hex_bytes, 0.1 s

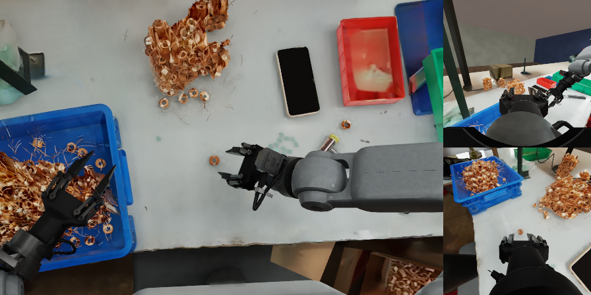R 8 1197 148, -54 82 19, 34 0 94, 49. L -219 994 123, 53 23 81, 84 -5 -54, 50. Camera 1245, 0 99 15, 100 0 0

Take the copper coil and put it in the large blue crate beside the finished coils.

8067FE81A800800800801800800800800800800743
